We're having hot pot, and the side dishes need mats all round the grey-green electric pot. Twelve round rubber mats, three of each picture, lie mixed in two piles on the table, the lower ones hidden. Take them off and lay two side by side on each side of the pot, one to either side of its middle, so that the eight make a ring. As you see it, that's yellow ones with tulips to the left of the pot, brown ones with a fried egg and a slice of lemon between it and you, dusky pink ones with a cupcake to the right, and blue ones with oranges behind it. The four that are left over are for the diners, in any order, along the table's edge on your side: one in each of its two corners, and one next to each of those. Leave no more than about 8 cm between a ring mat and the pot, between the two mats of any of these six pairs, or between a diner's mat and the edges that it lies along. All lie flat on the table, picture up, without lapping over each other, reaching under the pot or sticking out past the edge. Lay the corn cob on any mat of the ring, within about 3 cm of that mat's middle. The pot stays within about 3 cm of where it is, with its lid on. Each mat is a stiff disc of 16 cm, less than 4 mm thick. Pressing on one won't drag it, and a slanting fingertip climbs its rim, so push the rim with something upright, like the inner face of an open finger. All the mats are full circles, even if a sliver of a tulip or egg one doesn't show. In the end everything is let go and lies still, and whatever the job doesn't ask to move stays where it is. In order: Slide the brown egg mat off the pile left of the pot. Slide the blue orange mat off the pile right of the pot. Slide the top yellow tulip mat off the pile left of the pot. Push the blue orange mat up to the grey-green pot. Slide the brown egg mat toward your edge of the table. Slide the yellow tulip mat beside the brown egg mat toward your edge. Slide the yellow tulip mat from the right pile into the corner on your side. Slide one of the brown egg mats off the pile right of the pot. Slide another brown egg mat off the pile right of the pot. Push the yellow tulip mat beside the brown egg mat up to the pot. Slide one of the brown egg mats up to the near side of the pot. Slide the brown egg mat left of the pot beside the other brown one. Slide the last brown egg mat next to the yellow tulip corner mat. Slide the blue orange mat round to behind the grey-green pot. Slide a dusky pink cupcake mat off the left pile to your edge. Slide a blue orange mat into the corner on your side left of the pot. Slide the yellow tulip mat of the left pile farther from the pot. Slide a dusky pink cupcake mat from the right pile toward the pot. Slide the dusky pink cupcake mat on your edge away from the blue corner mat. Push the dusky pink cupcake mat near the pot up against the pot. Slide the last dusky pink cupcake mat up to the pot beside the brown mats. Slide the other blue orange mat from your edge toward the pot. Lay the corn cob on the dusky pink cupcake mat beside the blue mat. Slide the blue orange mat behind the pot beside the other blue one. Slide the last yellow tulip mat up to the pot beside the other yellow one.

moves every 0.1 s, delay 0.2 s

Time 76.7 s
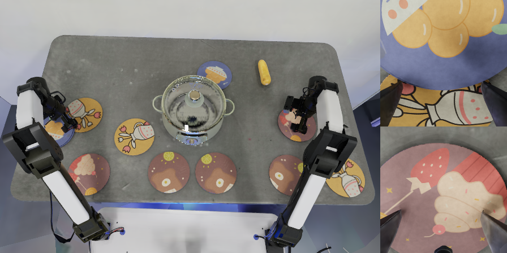C567 R617735356505600498541500591089 L384735355510599507436501577088

R475503510501503504500 L493500494499497502500
R482503508500503503500 L492499493498496502500
R484503506500504503500 L490499492498495502500
R485505505500503503500 L489501490498495502500
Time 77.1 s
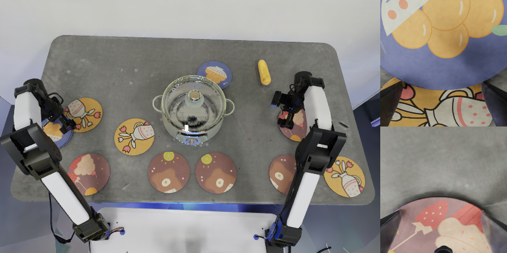C567 R606735361502600500542499591089 L383736354509599508434500575088

R486506505501502503500 L488503489498494502500
R488506504501502503500 L487503488497494503500
R489506504500502502500 L486502486496494504500
R487504506500503502500 L483502484496492504500
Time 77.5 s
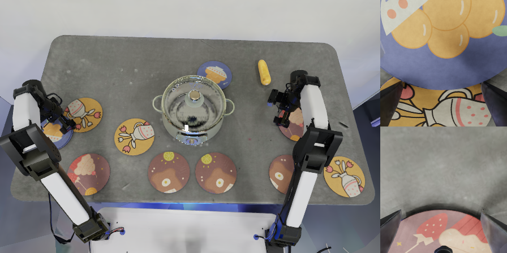C567 R602735362500600500545500589089 L383736354511599510431500572088

R484503507501504502500 L481503482495491504500
R477502508501507503500 L477503478494487504500
R471502511502510504500 L474503474494485505500
R467503512502512505500 L471502469493480505500
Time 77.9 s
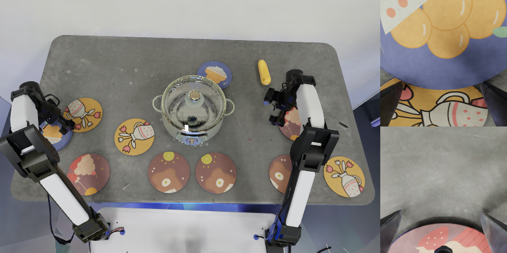C567 R598736364500600501548500588089 L381736353511599511426501567088

R467503512502514504500 L470502467493477505500
R472502510501514504500 L476500470495476504500
R478502508501513503500 L481500471496476502500
R485503505500510502500 L484500470496475501500
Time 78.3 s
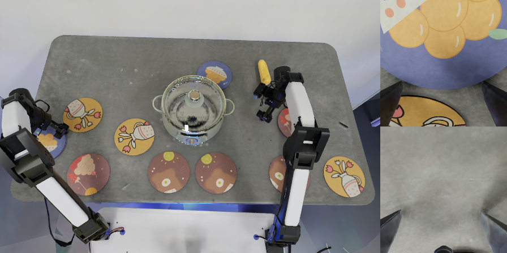C567 R587736368497600503559499581089 L373736345506599510413501549088

R489503504500507502500 L487500470497475501500
R493503503500504502500 L491500467497476500500
R496502503 L494500466498477500500
R497494502 L498500464498480499500
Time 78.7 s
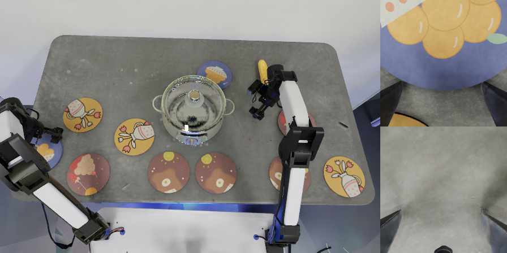C567 R582736370496600504567500574089 L367736336502600510402500522088

R498487501 L501500463498483499500
R499479499 L503499469498488499500
R500476498 L505499476498493499500
R500483498 L504499485499497499500
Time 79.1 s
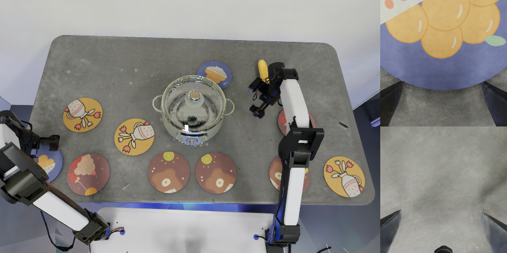C567 R582732370495600505568500573089 L366736325500600510400500500088

R499495499 L503499489
R498502500 L502499492
R497502502 L502491494
R497502502 L502485494
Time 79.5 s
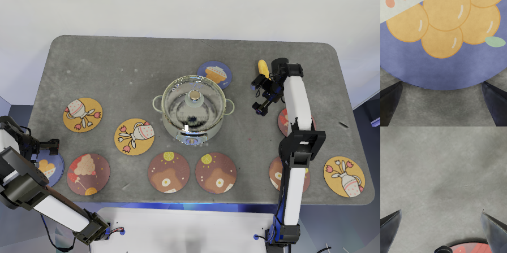C567 R583726369495600504568500573089 L366736322499599510400500497088

R497503502 L502485496
R498502501 L500485499
R499501501 L499485500
L500484500
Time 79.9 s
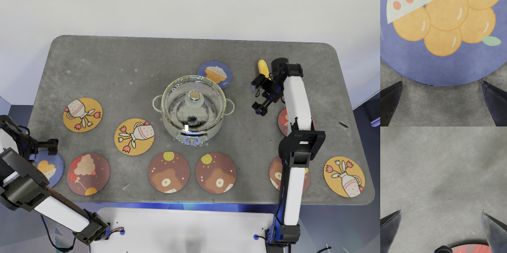C567 R582726369495600504568501573089 L367734320501600508400501497088

L500486500
L500487501
L500487501
L500486501
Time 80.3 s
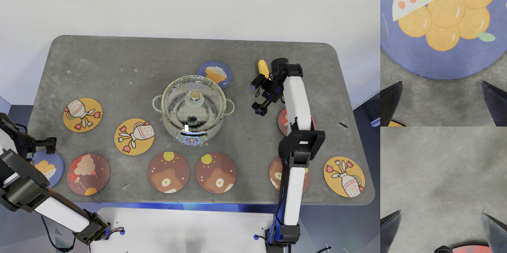C567 R582727369494600504568501573089 L367730321501600508400501496088

L500489501
L500492501
L500494500
L500494500
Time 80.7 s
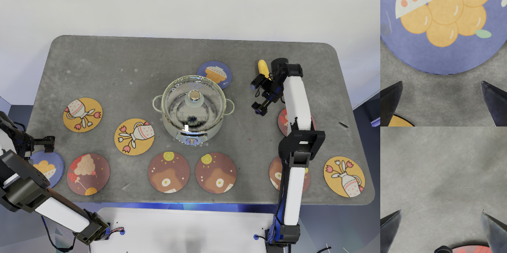C567 R582727369494600504568501573089 L367728321501600508400501496088

L500494500
L500494500
L499496501
L500498500
hold
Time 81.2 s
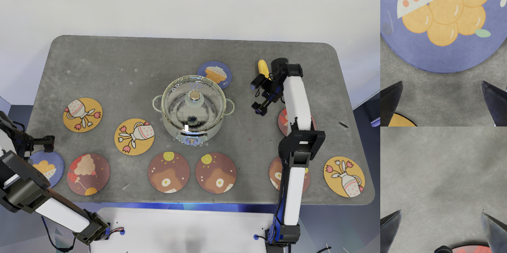C567 R582727369494600504568501573089 L367727321501600508400501496088

hold
hold
hold
R510500496500498499500 L504500504500504500500
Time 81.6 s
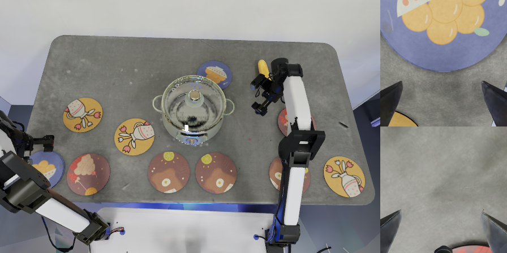C567 R582727369494600504568501573089 L367726321500600509400500496088

R520499492499496498500 L507500508500507500500
R532497489498494497500 L510500512500512500500
R538494488499493495500 L511500515500514500500
R533496488498493495500 L509501513500513500500
R532496488498492495500 L510502512500513500500
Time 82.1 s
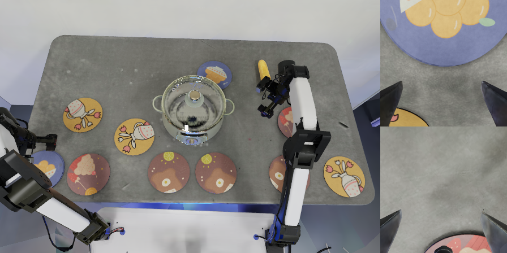C567 R590727366495600502565502576089 L370726324501600509400500505088

R534496486498491496500 L510501513499513500500
R538495484498491495500 L511501515499515499500
R528495489499494496500 L508502510499511499500
R526496490499493496500 L508502510500511500500
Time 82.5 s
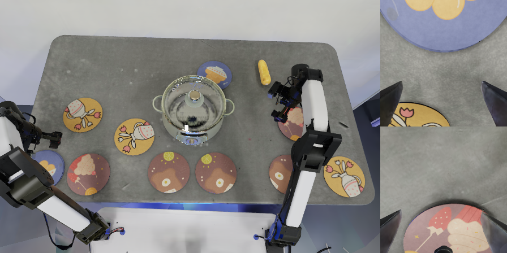C567 R602727361499600499559501581089 L373725329502600509402500521088

R530496488498492496500 L510502513500513500500
R538496485498492495500 L512502516500515500500
R541496483497492495500 L514502518500518499500
R538496484498491495500 L516502520499521499500
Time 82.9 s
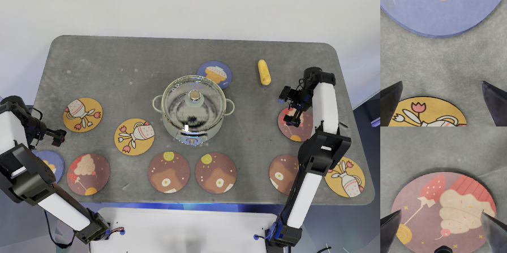C567 R613726357503600498553500585089 L377725333503600508406500535088

R524496489498493496500 L512502514499515500500
R518496493499495497500 L512503514499515500500
R515496493499495497500 L513502517500518500500
R511496494499496498500 L517502522500522500500
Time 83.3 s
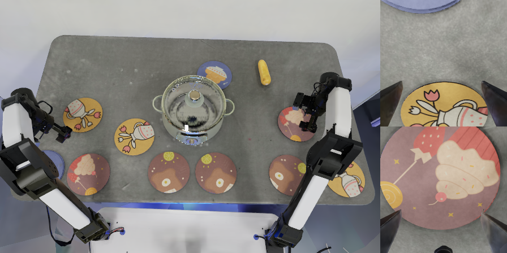C567 R625726352508600496547500589089 L382725339505600507416500554088

R507496495 L518502522499523500500
R502497498 L518502522499523500500
R501497498 L519503521499523500500
R501497498 L518503521499523500500
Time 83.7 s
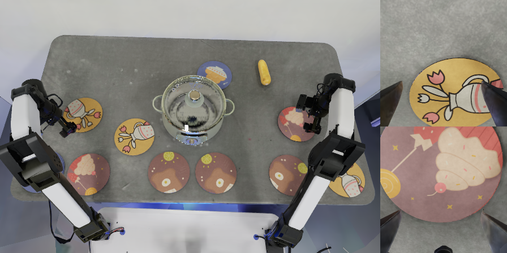C567 R628726351509600496544500590089 L389725347506600506432500573088

R501497497 L518503521499523500500
R501498498 L516503519499521500500
R500498499 L514503516499518500500
R500499499 L511503512499515500500
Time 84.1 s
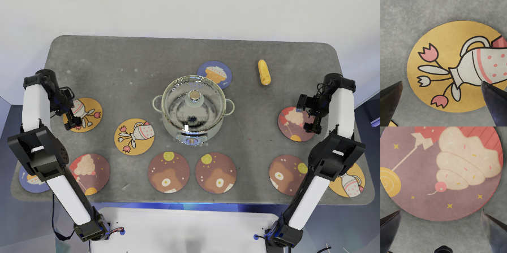C567 R628725351509599495543500590089 L396725355508600504455500589088

L509503510500513500500
L507503509500511500500
L506503508500509500500
L505504507499507500500
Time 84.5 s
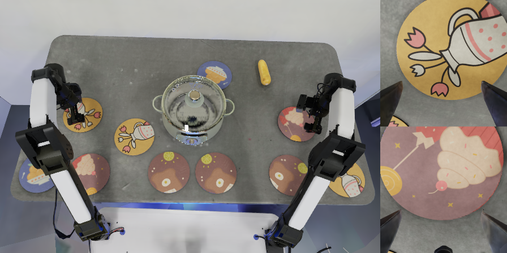C567 R628725351510599495543500590089 L400725360508600502472500596088

L504504505499505500500
L504504505499505500500
L504503506500506500500
L505504506500507500500
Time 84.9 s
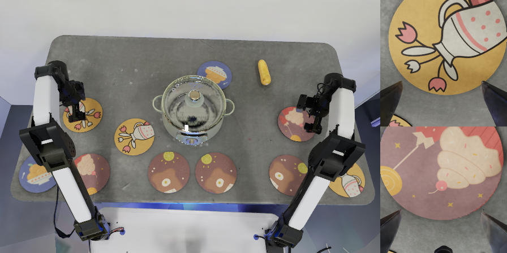C567 R628725351510599495543500590089 L402725362509600502479500598088

L503504504499505500500
L502504503
L500504501
L500504501
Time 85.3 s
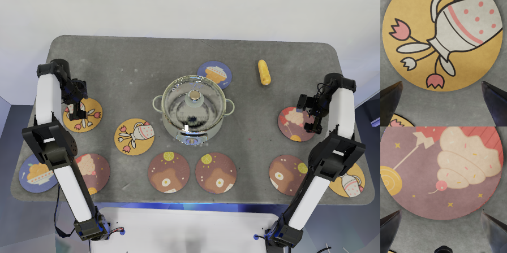C567 R628725351510599495543500590089 L403725363509600501484500599088

L500504502
L500504502
L500503501
hold
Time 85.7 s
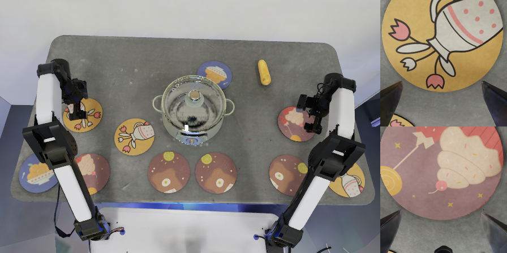C567 R628725351510599495543500590089 L403725363509600500484501599088

hold
hold
R508504496 L509504502
R517507492 L518507504
R526513490 L528513505
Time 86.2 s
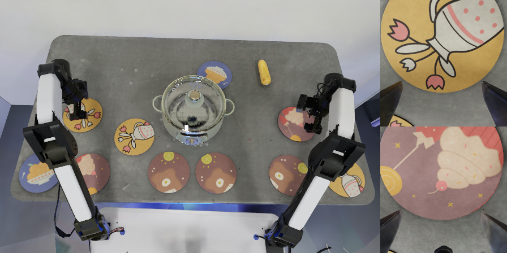C567 R628725350510599495543501590089 L404726363509600500485501599088

R529517489 L531515506
R520514493 L521509505
R512513498502500500500 L512508504502498501500
R507516500 L506512503502498501500
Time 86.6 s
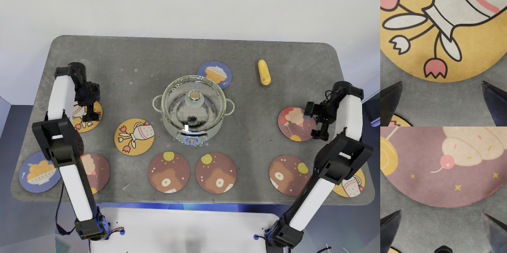C567 R637730345509599494544502590089 L414732364509600498487503599088

R501513503 L502510501
R499508504 L498505501
R495505505 L488501499
R492504505 L481500496
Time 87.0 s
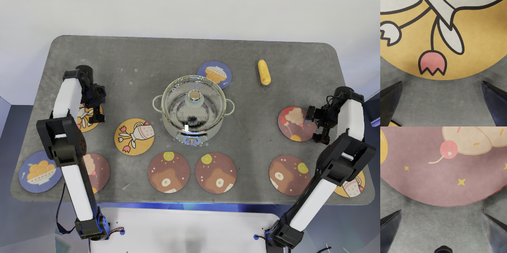C567 R639734344510599495544500590089 L417736365509600500486501599088

R490503505 L471500492
R489503506 L465500489500501500500
R492503504 L473500491
R493502504 L472500491499503502500
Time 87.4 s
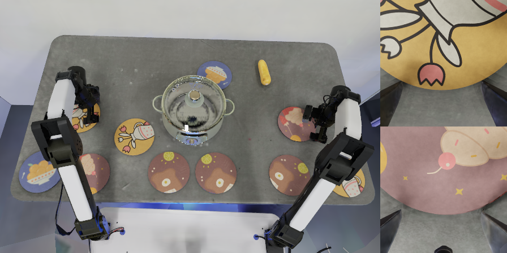C567 R637735345510599495543500590089 L410737364509600501486500599088

R492502504 L468500490499505504500
R491502504 L463500488499505504500
R487502506501501502500 L460500488498505505500
R483503508501501503500 L460501489498505506500
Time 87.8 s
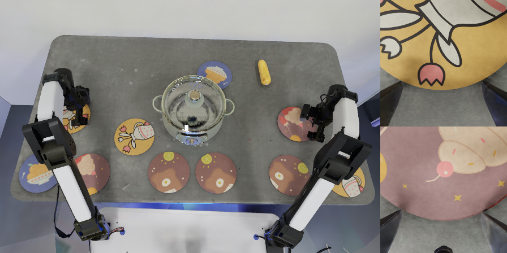C567 R635735346510599495543500590089 L400736362508600501490500599088

R486503507501501503500 L469501491498504505500
R490503504501501503500 L476501494499502504500
R496503502 L486500497500501503500
R498503501 L492500498
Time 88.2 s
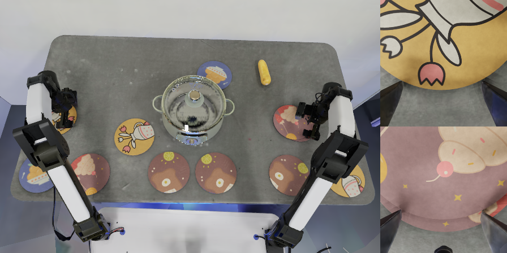C567 R631735348510599496543499590089 L387736359503600500495500600088

R498503501 L496492499
R498503501 L497484499
R498502501 L499474499
R498502501 L502469498
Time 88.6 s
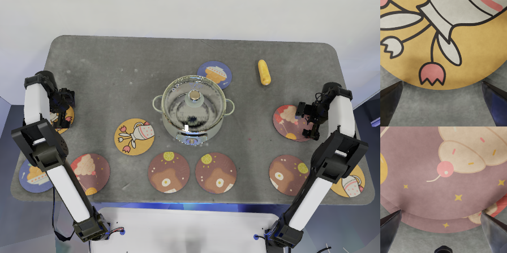C567 R631735348509600496544500590089 L385735359502600500496500600088

R498501501 L502477498500510500500
R498501501 L501488498500521500500
R498501501 L501496498500536501500
R498501501 L500497500500546501500
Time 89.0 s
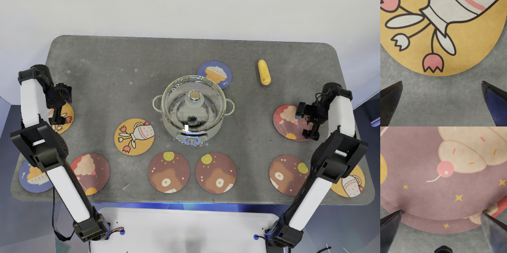C567 R631735348509600496544500590089 L385728359501600500503500600088

L500497500500554501500
L500497500501557501500
L500500500500558500500
L500499500500558500500
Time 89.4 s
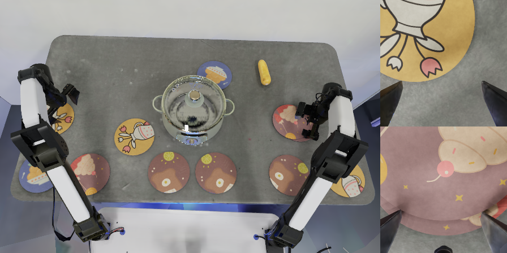C567 R630735348508600496544500590089 L386727359501600500557500582088

L501498501501559500500
L501499501501559500500
L501499501501559500500
L502499502501559500500
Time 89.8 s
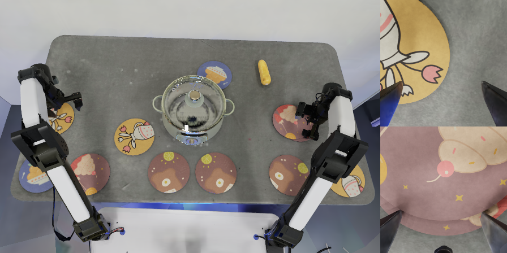C567 R630736348508600496544500590089 L386727358501600499597500523088

L502498502501559499500
L502498502501559499500
L502498502501552499500
L503498502501546499500
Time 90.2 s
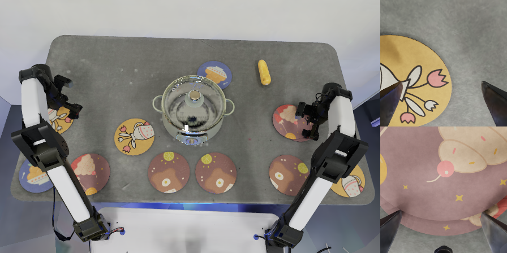C567 R630736348508600496544500590089 L385727358500600498588499452088

L508498487501534499500
L513498473501524499500
L510495480502513499500
L508494482503511500500
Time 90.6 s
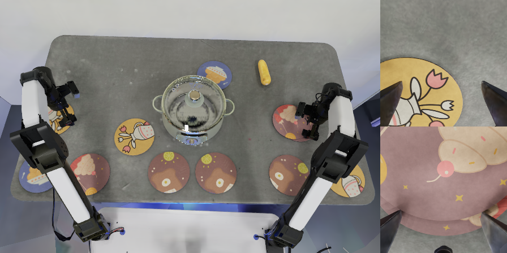C567 R630736348508600496544500590089 L387728353500600497552497415088

L511497473502512500500
L512496470501513500500
L512496471502513500500
L513497469502514500500
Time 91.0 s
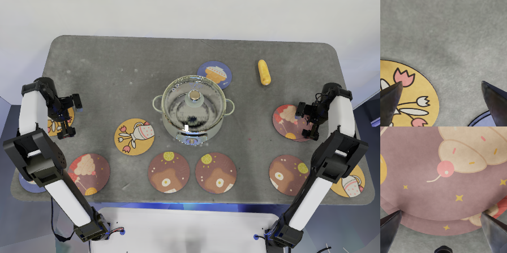C567 R630736348508600496544500590089 L390727342499600497537497407088

L512496470502513500500
L512496471502514500500
L513497468502514500500
L513497469501514500500
